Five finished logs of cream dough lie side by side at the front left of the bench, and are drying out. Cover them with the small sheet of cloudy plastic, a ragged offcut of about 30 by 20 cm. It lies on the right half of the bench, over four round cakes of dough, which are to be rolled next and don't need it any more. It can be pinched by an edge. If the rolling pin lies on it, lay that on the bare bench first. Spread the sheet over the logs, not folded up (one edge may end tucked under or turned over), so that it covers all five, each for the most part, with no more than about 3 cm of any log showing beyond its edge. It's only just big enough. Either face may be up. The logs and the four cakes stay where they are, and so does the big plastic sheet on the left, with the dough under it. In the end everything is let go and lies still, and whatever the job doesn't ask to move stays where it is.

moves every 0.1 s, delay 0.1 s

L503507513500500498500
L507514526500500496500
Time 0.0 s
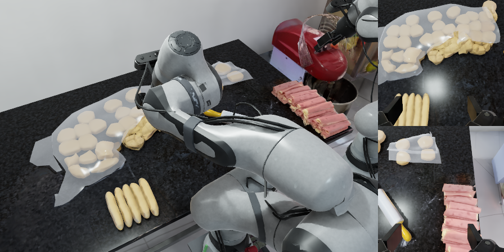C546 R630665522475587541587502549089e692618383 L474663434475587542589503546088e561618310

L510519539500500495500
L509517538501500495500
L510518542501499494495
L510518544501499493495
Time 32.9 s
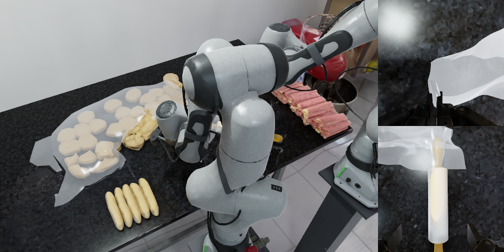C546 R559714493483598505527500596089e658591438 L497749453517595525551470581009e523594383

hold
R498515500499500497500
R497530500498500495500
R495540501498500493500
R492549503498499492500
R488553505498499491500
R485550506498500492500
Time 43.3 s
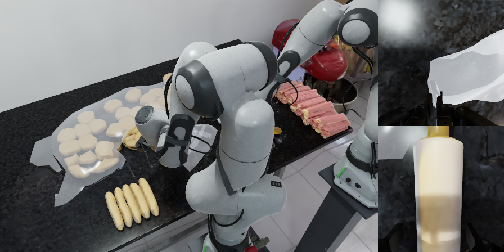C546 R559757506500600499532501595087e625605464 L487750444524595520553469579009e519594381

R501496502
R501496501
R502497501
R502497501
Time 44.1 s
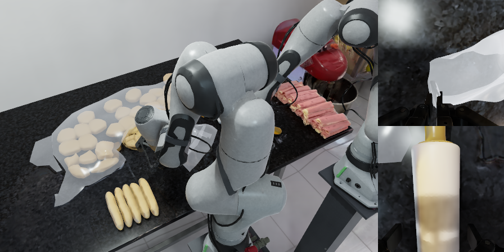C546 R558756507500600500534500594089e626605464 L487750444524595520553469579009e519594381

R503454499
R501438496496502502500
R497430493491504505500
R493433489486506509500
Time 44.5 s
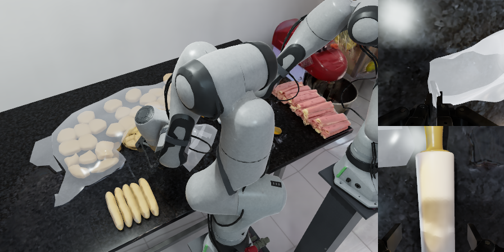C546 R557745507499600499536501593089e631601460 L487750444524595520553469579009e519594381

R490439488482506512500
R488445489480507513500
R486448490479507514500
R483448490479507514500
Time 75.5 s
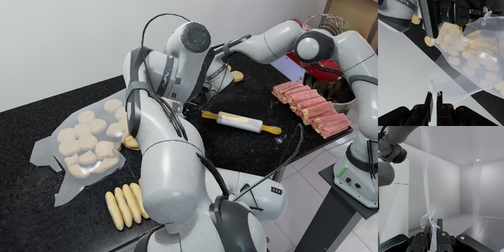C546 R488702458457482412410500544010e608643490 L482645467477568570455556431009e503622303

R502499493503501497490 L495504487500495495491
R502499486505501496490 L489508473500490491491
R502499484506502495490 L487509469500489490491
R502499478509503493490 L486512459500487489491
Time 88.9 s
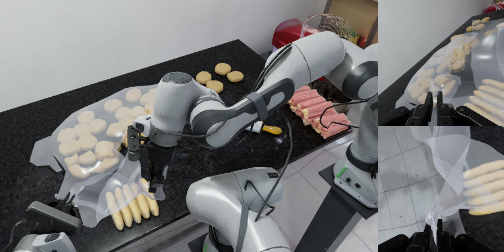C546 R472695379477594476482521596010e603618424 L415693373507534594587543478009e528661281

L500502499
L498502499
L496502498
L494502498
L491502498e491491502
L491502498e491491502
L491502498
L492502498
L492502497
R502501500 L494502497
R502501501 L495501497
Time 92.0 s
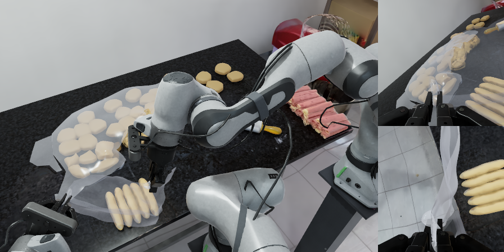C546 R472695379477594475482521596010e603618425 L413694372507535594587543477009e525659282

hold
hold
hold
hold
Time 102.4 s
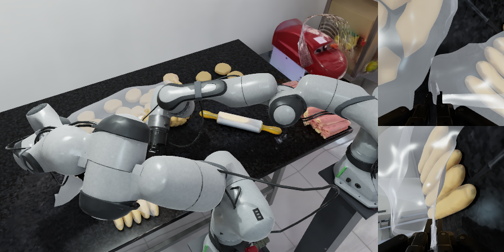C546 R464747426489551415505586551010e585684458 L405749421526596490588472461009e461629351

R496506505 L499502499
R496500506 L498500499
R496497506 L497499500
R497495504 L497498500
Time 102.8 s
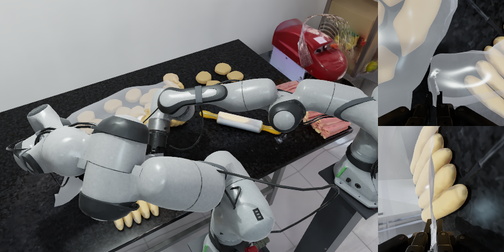C546 R463750425489553416508585552010e585688456 L405750420526596489588472462009e461629350

R498494504 L497498500
R499495504 L498498501
R500495503 L498499501
R500496502 L499499501
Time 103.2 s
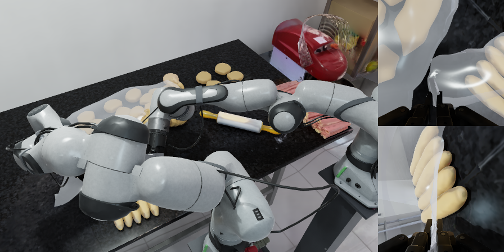C546 R463750426488554417507584553010e585689455 L405750420526596489588472462009e461629350

R500497501
R501497501
R501498501
hold
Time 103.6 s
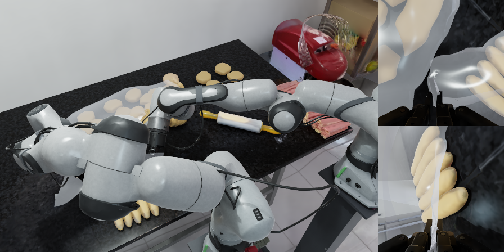C546 R462749426488554416507584553010e585689456 L405750421526596489588472462009e461629351

hold
hold
R502500499
hold
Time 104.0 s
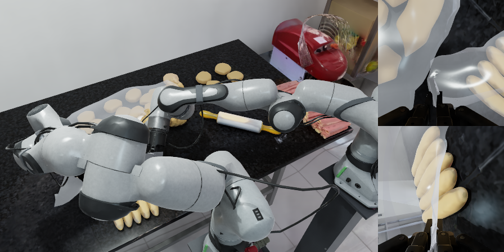C546 R462749427488553416507585553010e585688456 L404750421525596489588473462009e461629351

hold
hold
hold
hold
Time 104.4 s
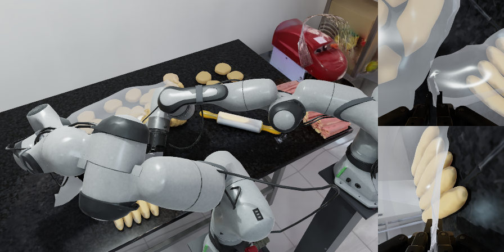C546 R463749426488553416507585552010e585688456 L404750421525596489588473462009e461629351

hold
hold
hold
hold
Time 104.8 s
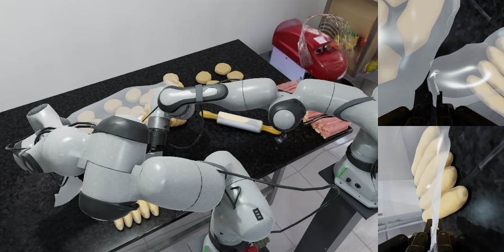C546 R463749426488553416507585553010e585688456 L404750421525596489588473462009e461629351

hold
hold
hold
hold
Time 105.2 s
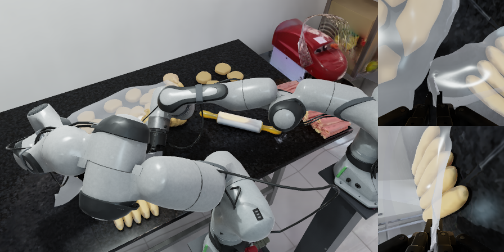C546 R463749426488553416508585553010e585688456 L405750421525596489588473462009e461629351

hold
hold
hold
hold
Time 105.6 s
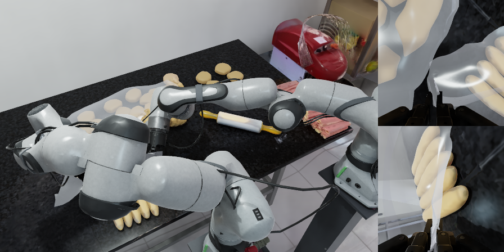C546 R463749426488553416508585553010e585688456 L405750421525596489588472462009e461629351

hold
hold
hold
hold
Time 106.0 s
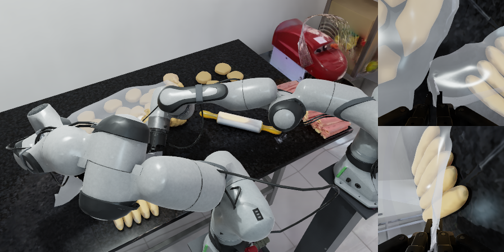C546 R463749426488553416508585553010e585688456 L405750421525596489588473462009e461629351

hold
hold
hold
hold
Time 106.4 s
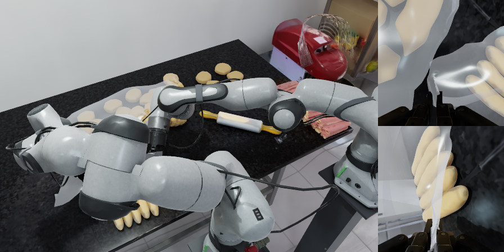C546 R463749426488553416508585553010e585688456 L405750421525596489588473462009e461629351

hold
hold
hold
hold
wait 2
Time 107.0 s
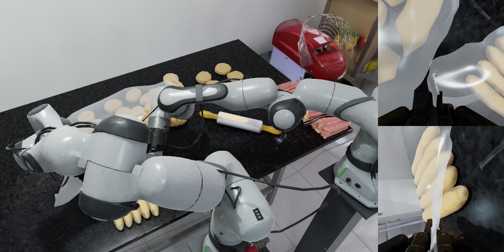C546 R463749426488553416507585553010e585688456 L405750421525596489588473462009e461629351

hold
hold
hold
hold
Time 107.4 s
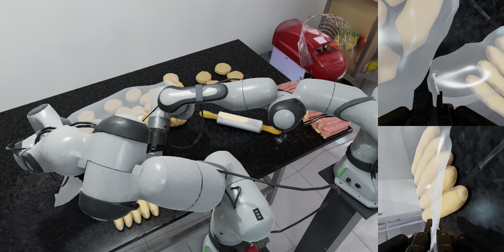C546 R463749426488553416507585553010e585688456 L405750421525596489588473462009e461629351

hold
hold
hold
hold
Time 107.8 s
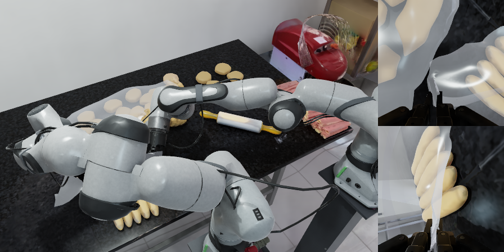C546 R463749426488553416507585553010e585688456 L405750421525596489588473462009e461629351

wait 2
R500499503498501500490 L499500502
R500499506496502501490 L499500504
R500498507495502501490 L498500505
R500498508493503501490e503500509 L498500507
R500498508491503501490e503502509 L497500508
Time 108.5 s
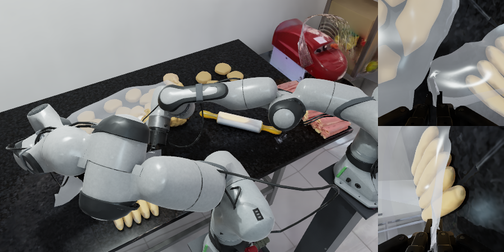C546 R463749428488553416507585552010e585688457 L405750421525596489588473462009e461629351

R500498506491503501490 L497500509
R499498502492502501490 L496500508
R499498499494502501490 L496500506
R498497496495501501490 L495500505
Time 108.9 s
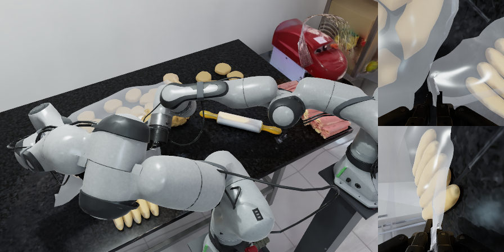C546 R464749431486550414508587549010e586688459 L405750422525596489588473461009e461629351

R498497496495501501490 L495500505
R498498497496501501490 L495500504
R498499498496501501490 L496500504
R498500499497501501490 L498501503
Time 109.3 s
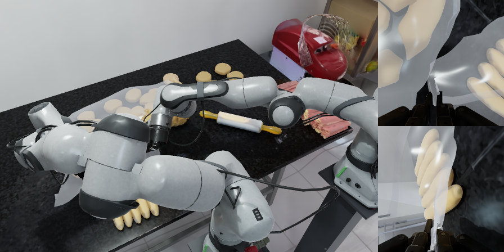C546 R463748430486548413508588547010e586688459 L404749422524596489588473461009e461629352

L499502502
L500502501
L500502500
hold
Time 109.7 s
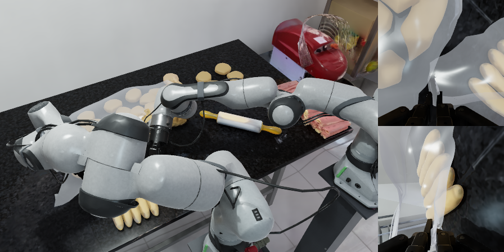C546 R463748430485545412508589545010e586689459 L404750423525596489588473461009e461629352

hold
hold
L502499500
L502499500
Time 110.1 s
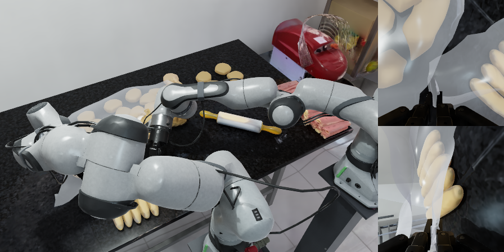C546 R463748430485545412508589545010e586689459 L403750423525596490588473462009e460630352

L502499500
L502499500
hold
hold
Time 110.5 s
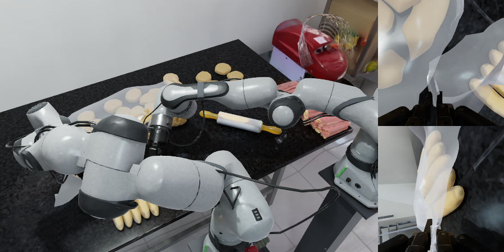C546 R463748430485545412507589545010e586689459 L403750423525596489588473462009e460630352

hold
hold
hold
hold
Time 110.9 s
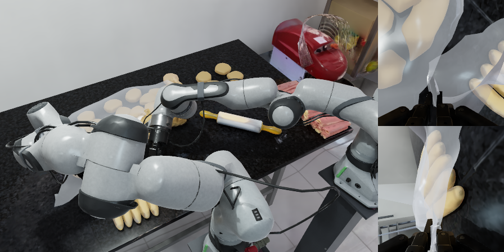C546 R463748430485545412507589545010e586690459 L404750423525596489588472462009e460630352

hold
hold
hold
hold
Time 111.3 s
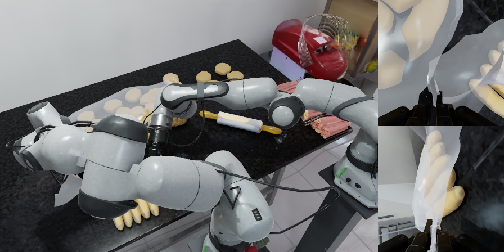C546 R463748430485545412507589545010e586690459 L404750423525596489588472462009e460630352

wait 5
R500493499500500502490 L501492499507500501491
R500485498499499504490 L501485499514500502491
R501477495500498506490e501442524 L501477497521500503491
R502471491500498507490e502429528 L501473493524501504491
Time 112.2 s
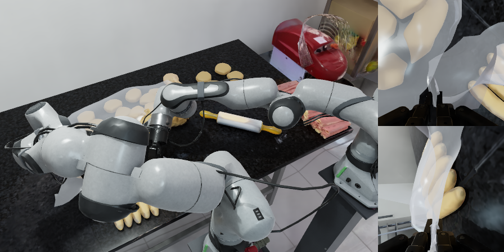C546 R463747430484546413506589546010e586690459 L404747424525597496589475461009e462629348

R504466485502496508490e503410531 L500471488525502505491
R507458474504494509490e502388531 L501470487525502506491
R509450461508491509490e501361527 L502469487525502506491
R511446454512490509490e500338520 L502468488526501506491
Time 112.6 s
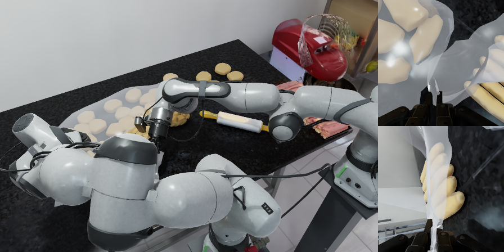C546 R461743435480547414504588547010e588696460 L404738421523595520589487457009e469626332

R514443450517491508490e501314510 L502465486526501506491
R516442451520493507490e503296499 L501462486527501506491
R517437451524495507490e507281485 L500458484529501507491
R518433453526498507490e512272470 L499455482530501507491e540538433
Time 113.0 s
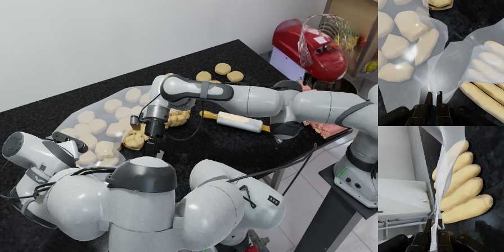C546 R461734425486554417496584555010e589693465 L406728414520590540590500456009e480626317

R516442466522501507490e512281466 L498466490523501506491
R516437467524504508490e519278452 L498463489525500505491
R517433465526506510490e527281439 L500458489527500504491
R518432458528507511490e535287427 L501452481529501505491
